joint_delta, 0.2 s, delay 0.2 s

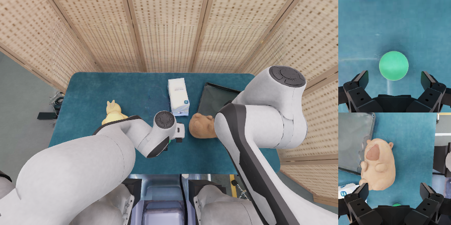R joints -1 -40 0 -154 0 112 45, 326 -254 300, -3 0 -100, -100 2 3, 85. L joints -9 0 -30 -157 0 157 5, 309 -1 83, 0 1 -100, -100 -1 0, 85. Camera 156 -14 857, 37 -1 -93, 2 -100 1

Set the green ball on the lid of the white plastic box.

L503563519507600548428500
